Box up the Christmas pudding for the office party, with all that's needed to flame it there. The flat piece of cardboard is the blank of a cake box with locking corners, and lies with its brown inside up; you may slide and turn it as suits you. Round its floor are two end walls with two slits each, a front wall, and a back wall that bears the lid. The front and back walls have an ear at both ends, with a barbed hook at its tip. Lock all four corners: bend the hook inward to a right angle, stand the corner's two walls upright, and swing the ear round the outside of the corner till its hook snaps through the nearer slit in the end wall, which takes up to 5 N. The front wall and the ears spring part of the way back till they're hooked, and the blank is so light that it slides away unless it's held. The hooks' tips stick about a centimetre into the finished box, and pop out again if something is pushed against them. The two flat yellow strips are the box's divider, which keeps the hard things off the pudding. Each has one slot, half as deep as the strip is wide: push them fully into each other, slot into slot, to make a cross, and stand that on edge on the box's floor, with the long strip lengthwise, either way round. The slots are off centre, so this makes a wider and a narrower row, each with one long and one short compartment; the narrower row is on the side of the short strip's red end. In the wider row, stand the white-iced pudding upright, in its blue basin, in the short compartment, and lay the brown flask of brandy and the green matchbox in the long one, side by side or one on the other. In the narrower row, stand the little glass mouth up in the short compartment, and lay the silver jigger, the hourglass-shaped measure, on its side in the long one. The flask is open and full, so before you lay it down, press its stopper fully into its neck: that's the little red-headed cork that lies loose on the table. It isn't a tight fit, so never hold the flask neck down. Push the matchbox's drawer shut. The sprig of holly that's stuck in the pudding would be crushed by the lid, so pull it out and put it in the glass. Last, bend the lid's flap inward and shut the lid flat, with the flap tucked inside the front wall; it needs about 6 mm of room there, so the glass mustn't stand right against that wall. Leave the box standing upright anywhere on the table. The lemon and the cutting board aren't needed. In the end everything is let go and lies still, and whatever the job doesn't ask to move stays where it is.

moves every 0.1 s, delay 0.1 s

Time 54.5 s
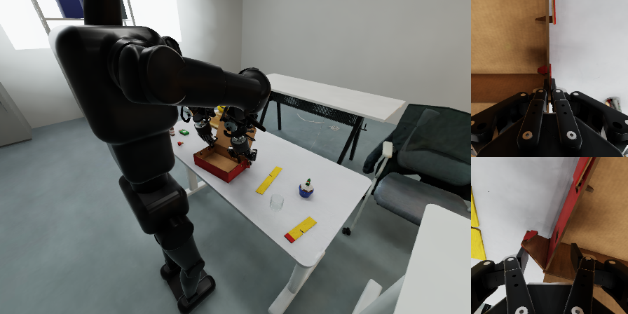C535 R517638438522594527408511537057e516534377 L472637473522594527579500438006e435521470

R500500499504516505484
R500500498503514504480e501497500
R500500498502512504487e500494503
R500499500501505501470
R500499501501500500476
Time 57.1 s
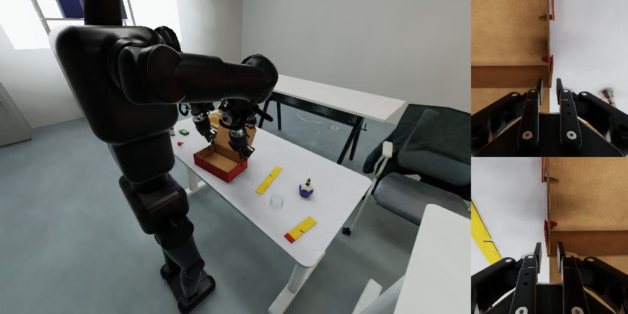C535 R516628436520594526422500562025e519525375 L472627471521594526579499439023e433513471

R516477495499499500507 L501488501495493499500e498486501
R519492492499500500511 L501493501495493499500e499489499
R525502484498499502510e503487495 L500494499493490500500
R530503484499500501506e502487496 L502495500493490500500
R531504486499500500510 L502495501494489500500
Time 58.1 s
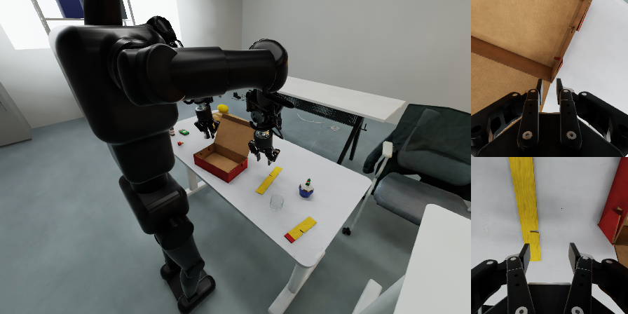C535 R539628424515597521418500558054e524518369 L472620469516598509595487472023e429505474

R515519493499499501500 L503496499494490500500
R508519497 L501498498495492500500
R505517500499500501500 L501498499496494500500e502495497
R504514499 L500499499497495500500e504493495
R503511500499500500500 L503498500498497499500
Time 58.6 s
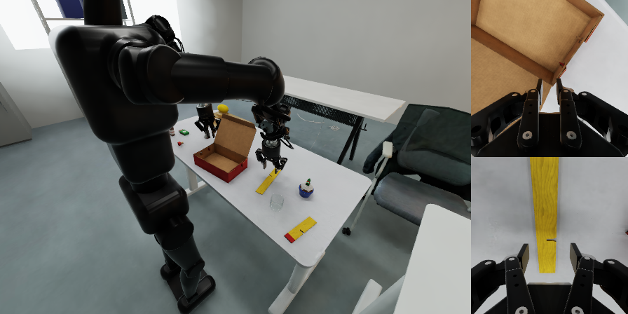C535 R546636421513597520418500557055e523526370 L473619468515599502598485487023e427505476

R502509499 L502498499498497500500
R502508500 L501499500498497500500
R502505500
R500502500 L501498498496494500500e502496498
L503497495493490500500e501496498
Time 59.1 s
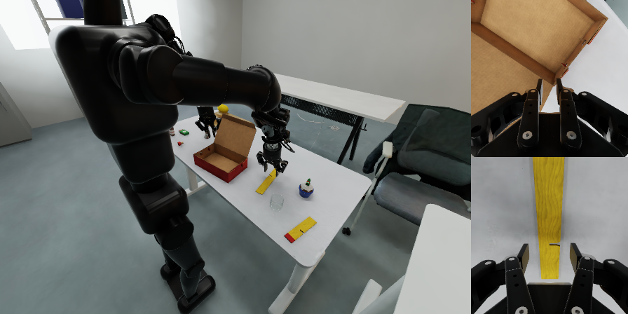C535 R547640421513597519418500557055e521531371 L474618467515599499599485494023e428504475

L505496497494490499500
L502498498497494500500
hold
hold
hold
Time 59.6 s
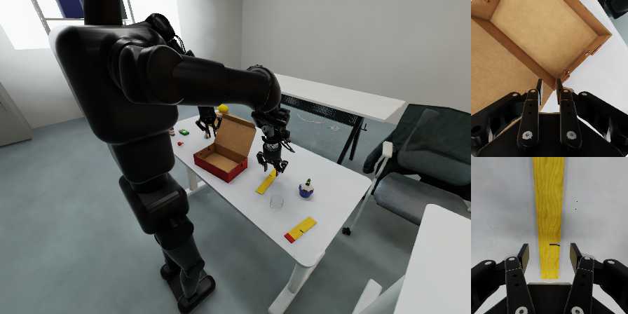C535 R547640421513597519418500557055e520531372 L475617466516599494599484505023e427503475

hold
R501509501 L504498495495493500500
R502518503500499501500 L507496490491487500500
R501520502 L508496491490484499500
R501517502 L507497491490484499500
R500510501 L504498496494491500500
R499504500499500500460 L503498496494492500500e501499499
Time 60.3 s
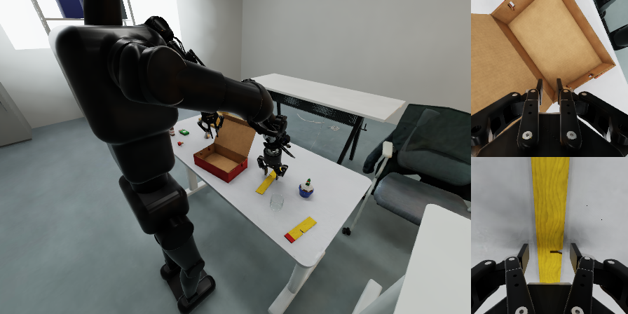C535 R548647423512597519417500556055e516539374 L478615461520597483595486529023e425505477

R500501500500500500460 L505497494493490500500e501499499
R501500501500500500460 L506497495494491500500
R500500500500500500468 L504499496497495500500
R500500499500500499468 L501500497497495500500
R500500499500500500468 L503498495495493499500
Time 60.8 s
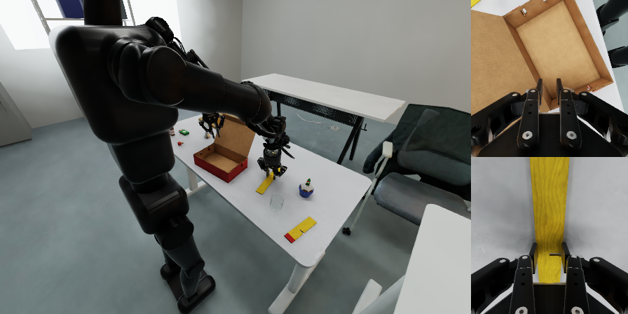C535 R548647423513597519417500556033e515541374 L480614459522595477590489543023e425506477

L504498495494492500500
L503498495495492500500e500500500
L502499498497495500500e501498499
hold
hold
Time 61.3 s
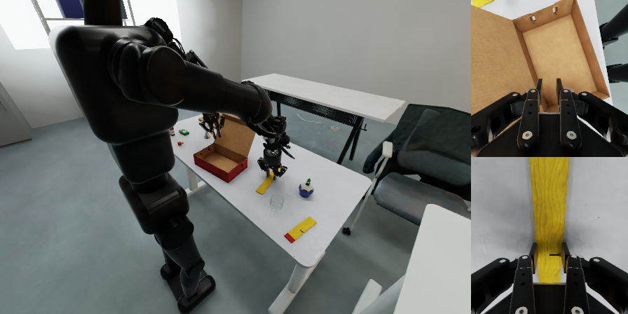C535 R548647423513597519417500556033e516540374 L482613457526593472584493554023e424507478

hold
hold
R500491501 L504498495496494500500
R500482501 L508497490491487500500
R502477502502501501490 L509497490489484499500
R502477502503502502490 L508498491490484500500
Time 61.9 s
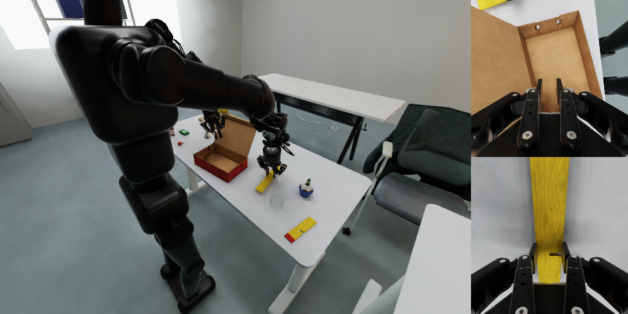C535 R547643423512598518417500556033e518536373 L485612453530590468577497564023e423508479

R501478501505504504490 L507498490490484500505
R500479502508504505490 L508497488489484500505
R497480502509504506490 L507498489489484500500
R494481503508505507490 L507498489489484500500
R493481504508505507490 L506498489489484501500
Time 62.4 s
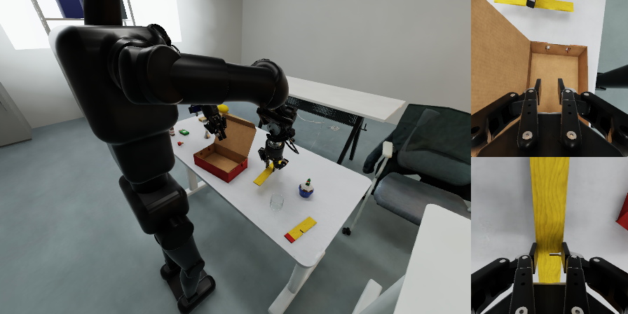C535 R545634423504596528421486560033e524526366 L490610448542582462555511583027e420513481

R492482505509505507490 L507497489489484500500
R491482505509505507490 L507497489489484500500
R489482505509505507490 L507498489488485500500
R488482506509505507490 L507498488489485500500
R487483506509504507490 L507498489489484500500
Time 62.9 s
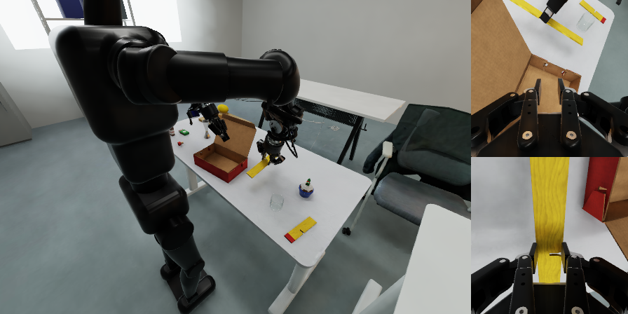C535 R539625426495590543429467562033e528521358 L495608442554574460529529591027e416518483

R486483506509504507490 L507497488489484500500
R486483506508505507490 L507497489489484500500
R486483506508505507490e503499480 L507497487489485500500e491519501
R486482506509505507490e503500480 L507498488489485500500e492520500
R487484504509505507490 L506498488488484500500
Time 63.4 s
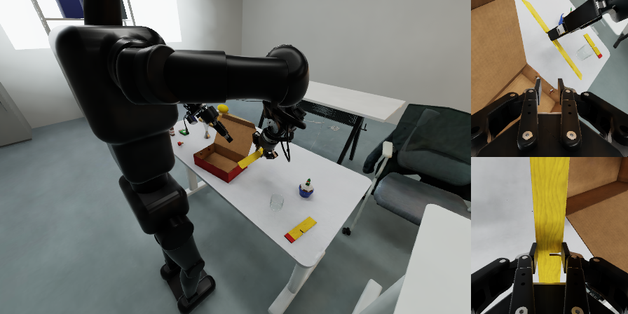C535 R531616430488581557440449561033e530519350 L500606437566566464503546589027e413526484

R486484504508504507490 L507498487488484500500
R487484505508504507490 L507498485488485500500
R489485504508504506490 L506498486490487500500
R493490502505503504490 L503499490493492500500
R498496500502502502490 L504498490493492500500
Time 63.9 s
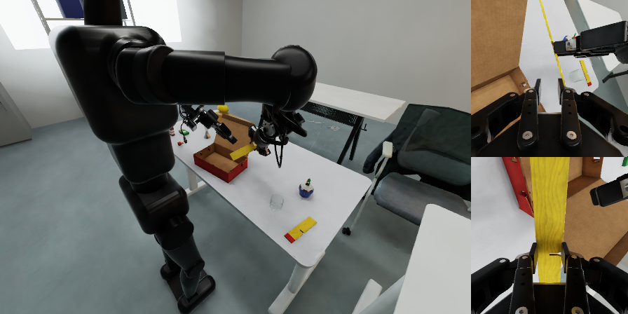C535 R525609432483571568450434557033e531519344 L504605432575559471481562576027e412534482

L506498491493490500500
L504498489493491500500
L501499493495495500500e495515496
L502499493496496500500e494515495
L502500494495494501500
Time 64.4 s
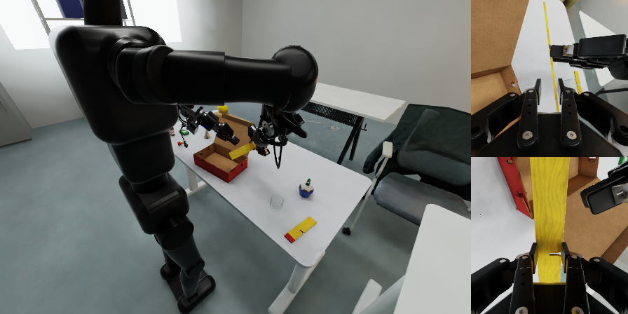C535 R524608432483570569452433556033e531519343 L507604429580556477471569566027e412540480

L503499491494493500500
L504498492494492500500
L502499493496496500500
L500499495e497508497
Le496506498
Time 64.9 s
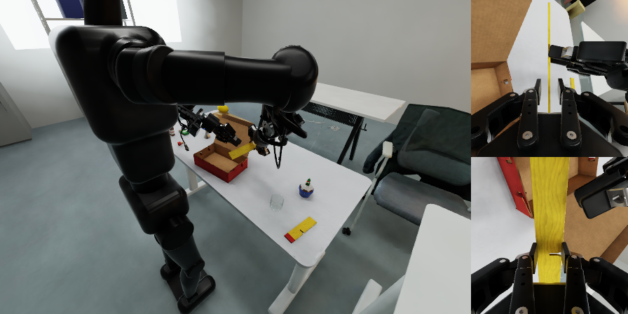C535 R524608432483570569452433556033e531519343 L509603427582554481465574558027e412545477

hold
hold
hold
L506504498
L511508498
L513508497
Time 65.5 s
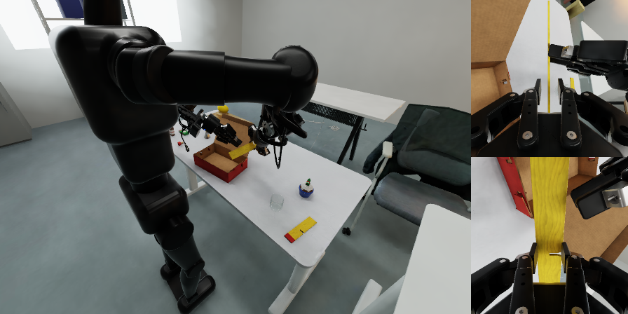C535 R524608432483570569452433556033e531519343 L509604426582554481465574557027e412546476

L507505498
L505504498
L506505499e501509494
L507505498e501509493
L506506498
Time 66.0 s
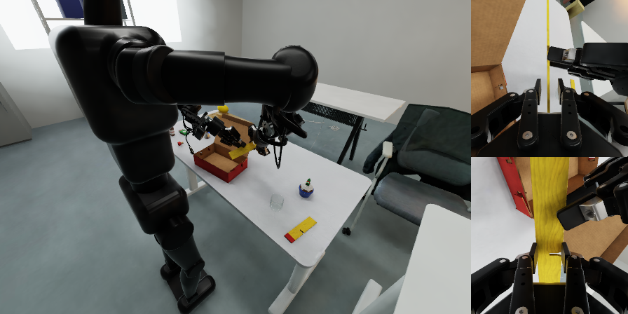C535 R524608432483570569452433556033e531519343 L514607426582554480465574558027e414549473

L506505498500499501500
L506504499
L504502499
L502501500499500500472
L501500500499500500472
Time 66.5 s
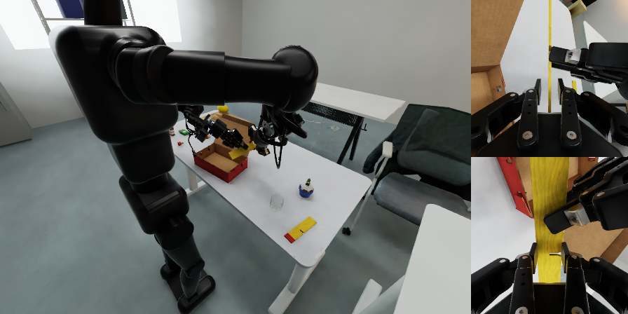C535 R524608432483570569452433556033e531519343 L516609425581555481464574557022e416551471

L501500501500500500484
hold
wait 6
R500500500500500500522
R500500500500500500522
R500500500500500500518
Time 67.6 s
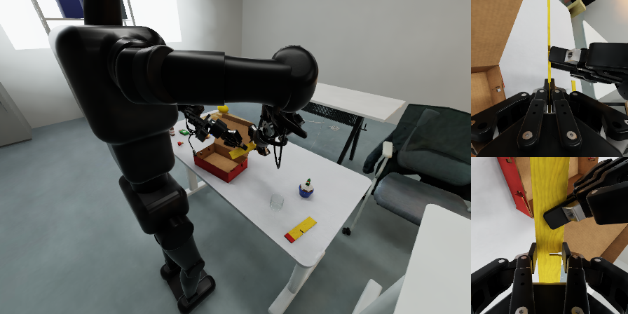C535 R525608432483570569452433556043e531519342 L516609425581555481464574557004e416551471

hold
hold
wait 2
R502490489498500499500
R505481478497500499500
R507480480498500498500
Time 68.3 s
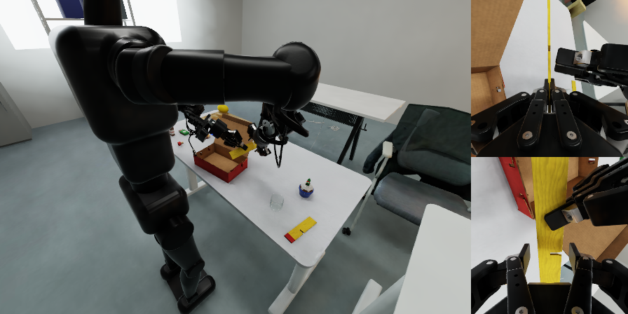C535 R524605429483571568452434557053e531517340 L516609425581555481464574557004e416551471

R509490475495500496500
R510497468491500496500
R513499465490501495500
R509499479495501496500
R507502479496500497500 L495499501503503499496
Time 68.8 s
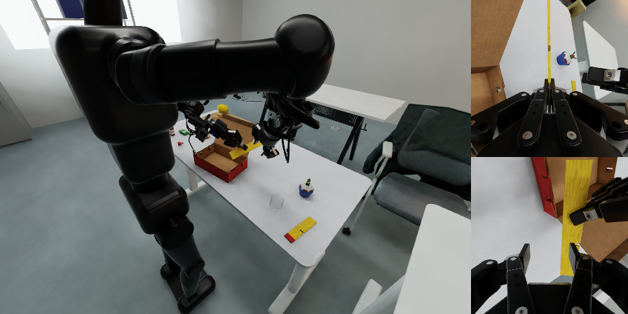C535 R529602415489580559448444565053e530508331 L516609425581555481464574557004e416551471

R509507471494500497500 L490497502505507498496
R512508466493501497500 L487497504506509497496
R508505476496501498500 L491498505505506498496
R508506477496500498500 L491499505505505498496
R510510471495500498500 L489497504506507497496e490495508
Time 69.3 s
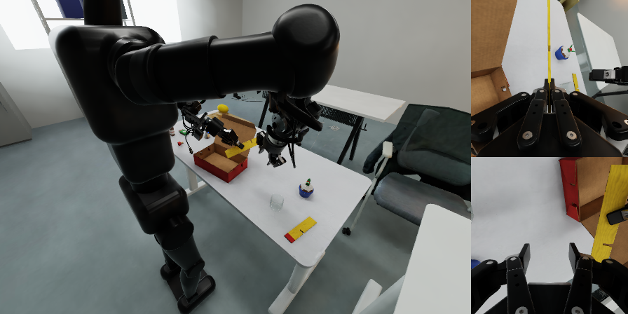C535 R534605402493585552446453570053e528506325 L512607425581553476474570566004e413548475

R512511466494501497500 L487497505506509498496
R509508476496501498500 L491499504504506499496
R508509477496501498500 L492498505505505498496
R510512471495500497500 L489497503506508497496
R513514466494501497500e496505486 L487497505506509497496
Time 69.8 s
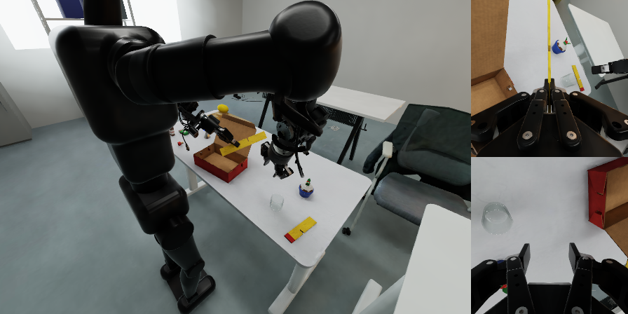C535 R538610388496589545444461573053e527506320 L507605426580552470486565575004e410544478

R509509476496501499500e497505490 L491499506504505498496
R508511475496501499500 L491499505505505498496
R510514471495500497500 L489497503506508498496
R512516467494501497500 L487497504506509497496
R509511477496501498500 L491498505504505498496
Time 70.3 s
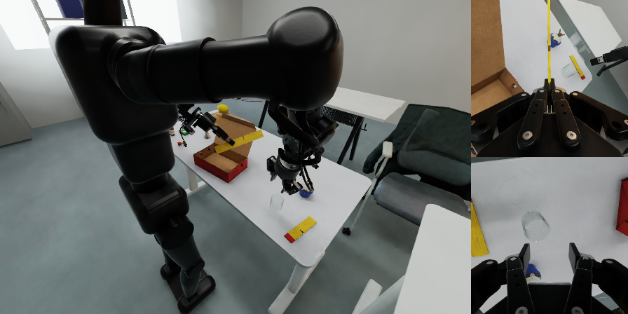C535 R544616374500593537442470576053e525507316 L502604427578552464500558582004e407540482

R509512477496501498500 L490499505505505499496
R510515472495501498500 L489497504506508497496
R511518467493501497500 L488497505506509497496
R508512478495500498500 L491499504505505499496
R507514479495500498500 L491498504505505498496
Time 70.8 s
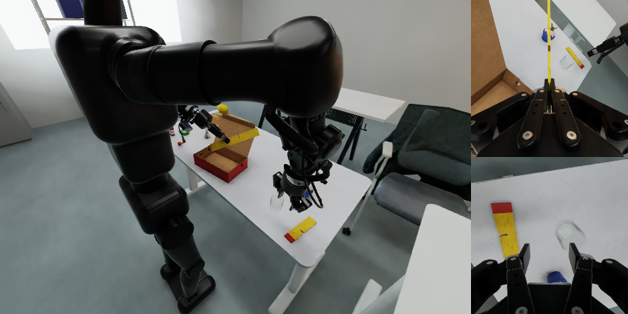C535 R549623361505596529442479579053e525509315 L497602429575552459512550586004e404535484

R510519475493500496500 L488497503506508497496
R510522470491500496500 L487497506506508497496
R507515480494500498500 L491498504504506499496
R506520486494500497500 L490499505505507499496
R507526489492500496500 L488497504507508497496e491493503
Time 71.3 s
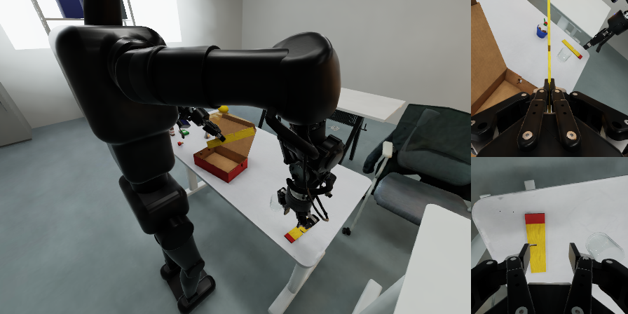C535 R554631350511598518442491581053e527513318 L492601429572553454525541587004e401531486

R503527490492500498500 L488497505506507497496e490494503
R502517495495500498500 L492498503503505498496
R501507498 L490499504505506498496
R500502500 L487498505507508498496
L487497505506508498496
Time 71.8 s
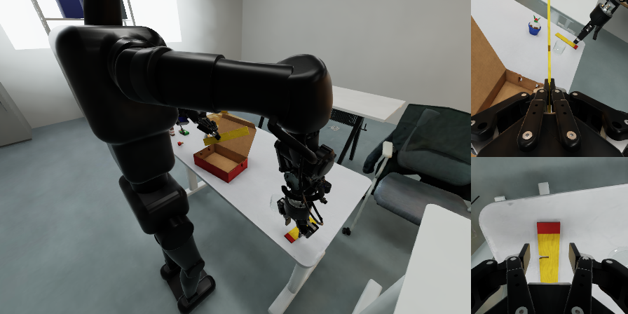C535 R555640347514598510442500582053e528519323 L487599430568554450539531587004e398528487

L493498504504505498496
L494499503503504499496
L493498502503505499496
L492499503504505498496
L492499503504504498496
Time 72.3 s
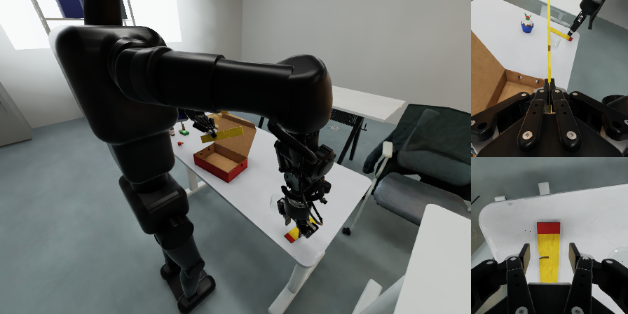C535 R555640347515598510442501582053e529519323 L483598432565555447549523584004e396524488

L493498503503504499496
L494498503503504499496
L497500503
L498501501
hold
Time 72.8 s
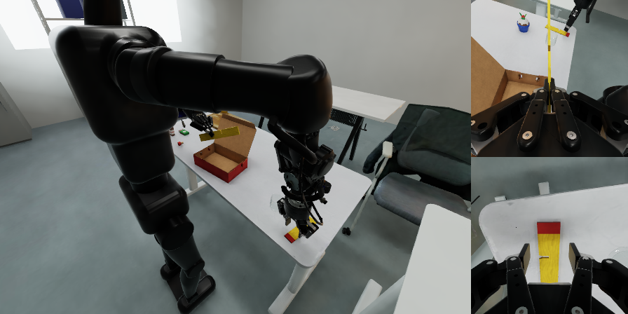C535 R555640347515598510442501582053e529519323 L480597432563556446554519582004e395522489

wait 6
R501506500
R502511500500499501500
R501511501
R501509501
R500508501
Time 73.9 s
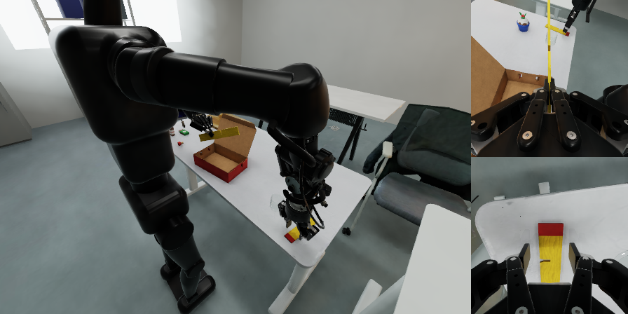C535 R557643347514599510442500581053e529522325 L480597432563557446554518582004e395522489

R500507501
R500507501
R500507502
R500505501
R500502501501500500460
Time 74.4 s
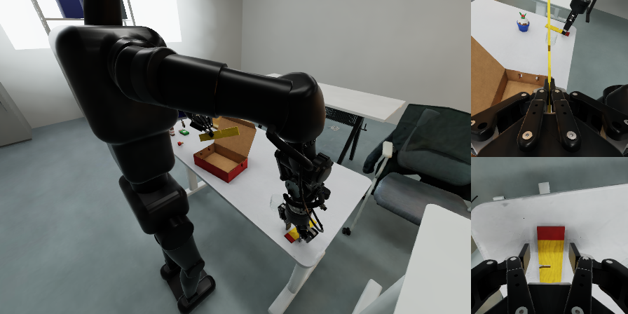C535 R557647347514599509442501581053e529525327 L480597432563557446554518582004e395522489

R500501501501500500460
R499500500500500500460
R499500500500500500468
R500500500500500500468
R500500500500500500468
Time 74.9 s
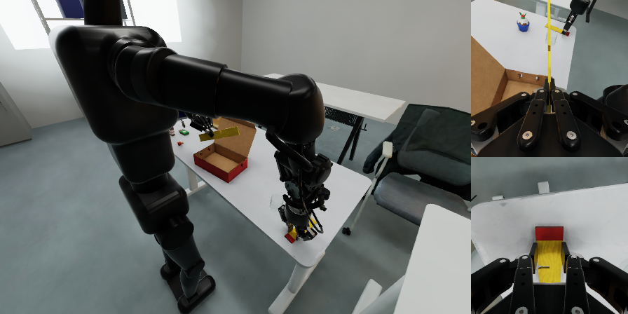C535 R557647348514598510442500581033e529525326 L480597432563557446554518582004e395522489

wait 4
R500485500
R500470500
R500459512506500505490
R498455523512500510490
R495454531513500510490
R490454535511500509490
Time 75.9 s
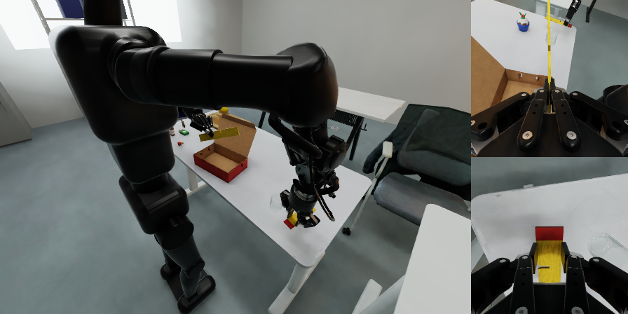C535 R554631353503598519442486580033e528514321 L480597432563557446554518582004e395522489

R485456539510499508490
R483457541509499507490
R479459541509498507490
R477460541508498507490
R475462540507498507490
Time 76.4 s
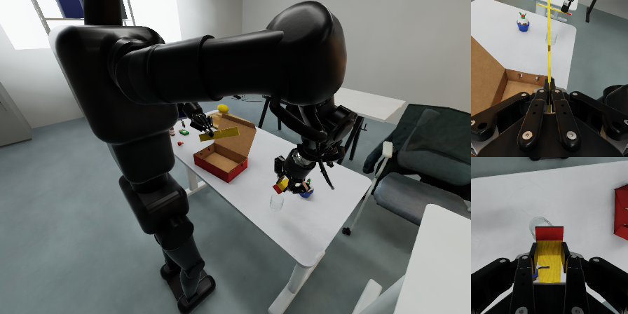C535 R544610372487593535445464576033e525505317 L480597432563557446554518582004e395522489

R474463540508498506490
R472465539507498506490
R470466539507497507490
R473472533506497506490
R477478526504497504490
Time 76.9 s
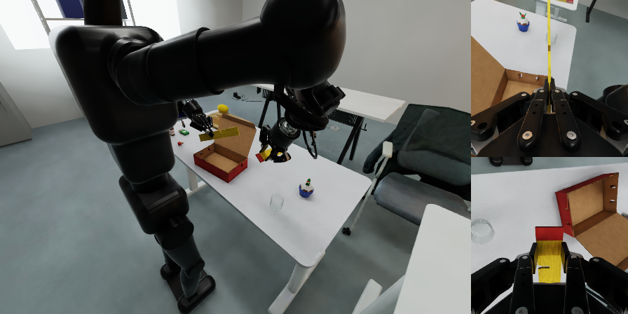C535 R530593390475586545449449570033e524501317 L480597432563557446554518582004e395522489

R478481524504497504490
R484487517503498503490
R484488516503498503490
R480485520504498504490
R476483524504497504490
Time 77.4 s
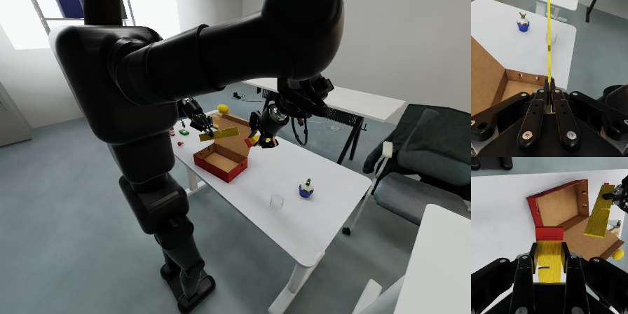C535 R519584402467580550452440564033e525499320 L480597432563557446554518582004e395522489

R483489516502498503490
R482489516503498503490
R478487519504498505490
R473485522504497505490
R482490516503497503490
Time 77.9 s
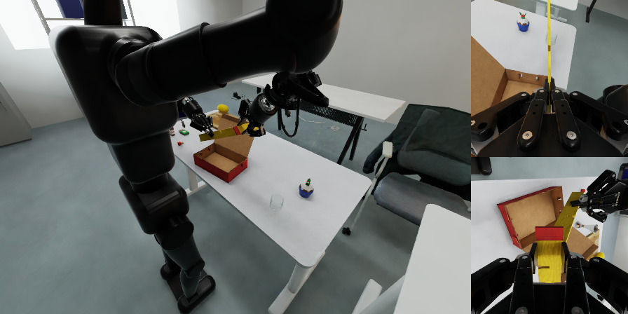C535 R508577412459574554455433559033e526498325 L480597432563557446554518582004e395522489

R480492515503497504490
R475491518504497506490
R470489520505496507490
R479493514503497505490e504507509
R477497513503497506490e505511509
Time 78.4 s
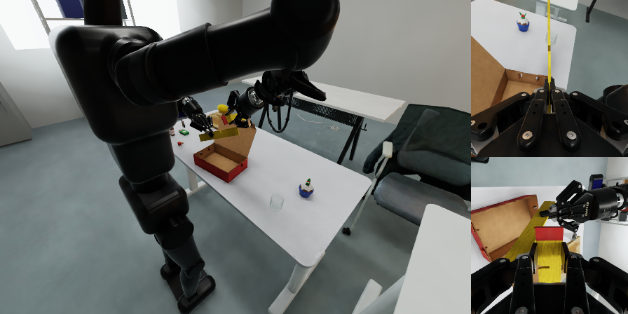C535 R497572421450566557459425552033e527499331 L480597432563557446554518582004e395522489

R471498515505496509490
R469498516506495510490
R481500509503497506490
R485507503504496507490
R485511502506495510490
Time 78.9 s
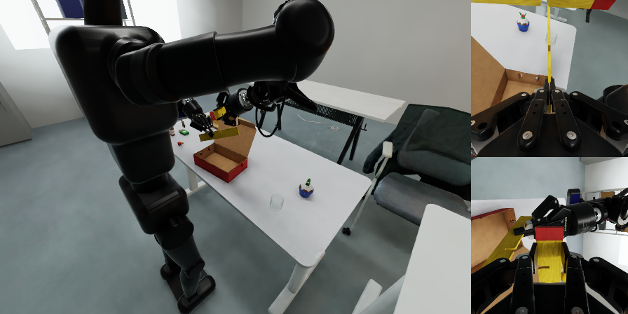C535 R485570427438554558467416543033e529505337 L480597432563557446554518582004e395522489

R486514499504495510490
R494512497502497506490
R500511497
R503509497
R502507497
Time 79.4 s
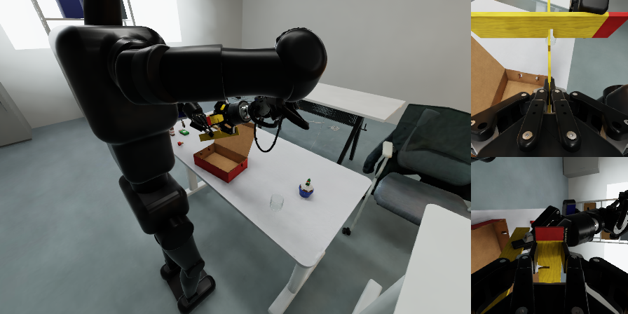C535 R481576427430543557474411536033e531513339 L480597432563557446554518582004e395522489

R502507497
R502507497
R502507498
R501505498
R500502499
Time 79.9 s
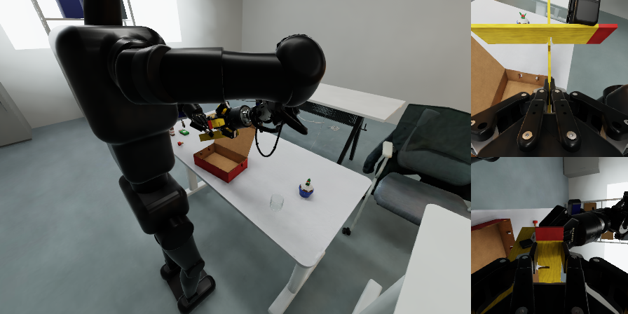C535 R482579425430543557474410536033e531515339 L480597432563557446554518582004e395522489

hold
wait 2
R501503499499501499490
R502507499
R502507498
R502507497
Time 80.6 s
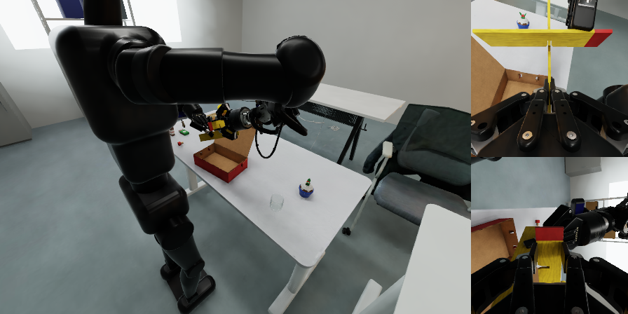C535 R483581425431544557474411537033e531516339 L480597432563557446554518582004e395522489

R502507497
R502508497
R502508497
R501507497
R502508496
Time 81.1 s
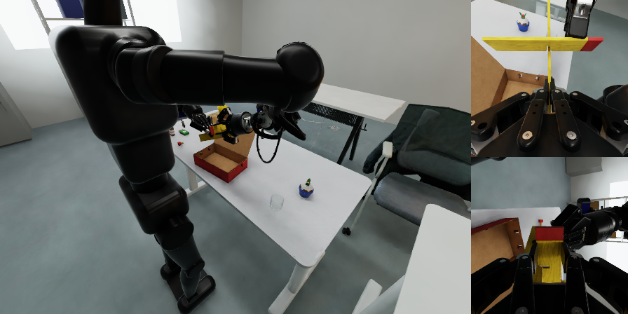C535 R484584424431544557473411537033e531518339 L480597432563557446554518582004e395522489

R502509496
R502509497
R501505498
R501504498
R502506498
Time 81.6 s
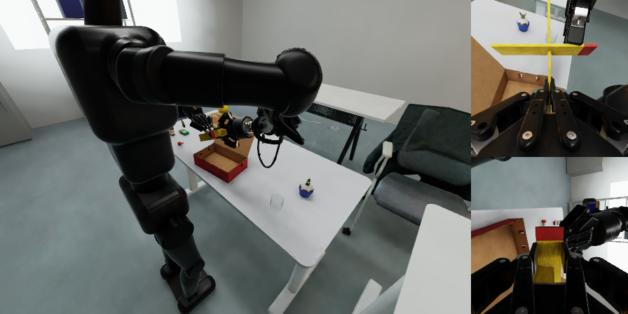C535 R485588422431544557474411537033e531520338 L480597432563557446554518582004e395522489

R502507497
R502507497
R501504498
R501502499
hold
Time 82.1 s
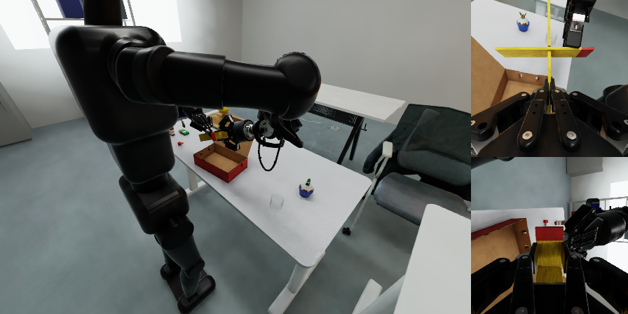C535 R486590421431544557474411537033e531521338 L480597432562557446554518582004e395522489

hold
R501501500500500499520
R501501500500500499520
R500501500500500499517
hold
hold
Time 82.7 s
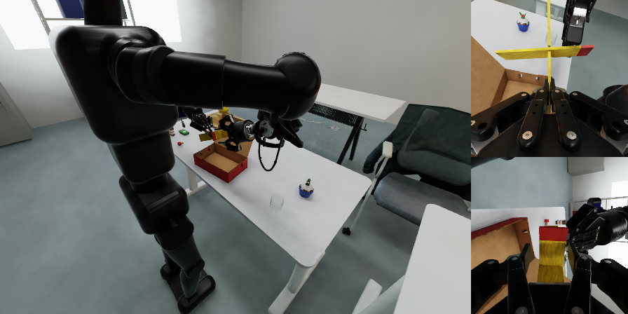C535 R486591421431545557473411537051e531521338 L480597432563557446554518582004e395522489

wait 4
R510493491
R521487482499501499500
R521488485
R518499490497504493507
R518509492493506487507
